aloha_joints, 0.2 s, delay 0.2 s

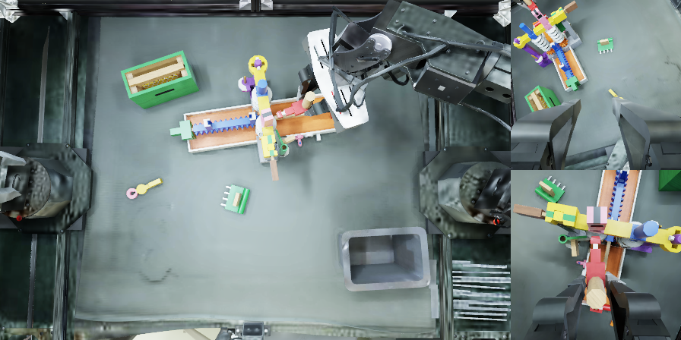R joints -30 1 8 13 71 129, 150 -91 184, -10 23 -97, 94 34 -2, 21. L joints -4 -63 32 3 77 20, 11 308 320, 0 -68 -73, -92 29 -27, 32. Camera -5 -7 717, 7 1 -100, 1 -100 0
[-0.067, -1.101, 0.556, 0.052, 1.350, 0.342, 0.50, -0.518, 0.017, 0.142, 0.224, 1.231, 2.250, 0.34]

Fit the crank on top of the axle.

[-0.067, -1.101, 0.556, 0.052, 1.350, 0.342, 0.50, -0.517, 0.008, 0.128, 0.229, 1.234, 2.256, 0.00]
